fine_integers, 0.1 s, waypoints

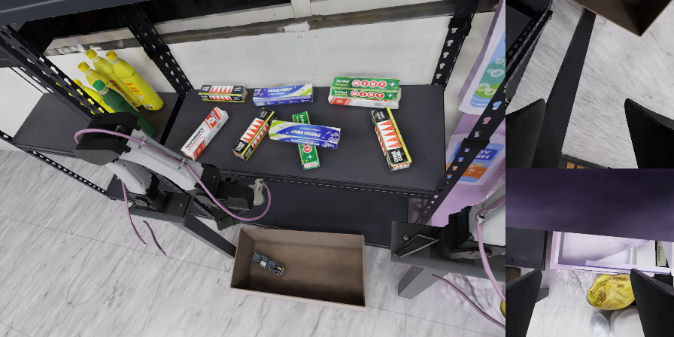R 112 -678 222, 84 0 -54, 2 -100 3, 87. L 16 196 -68, 12 9 -99, -86 -50 -15, 78. Camera -224 -226 732, 42 38 -82, 25 -92 -30
11211,-67762,22245,27468,490,15001,8696,1598,19629,-6811,-26034,14975,-982,7765

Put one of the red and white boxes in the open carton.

11215,-67758,22258,27464,491,15007,8700,3483,20303,-3236,-27155,13724,-1660,7772
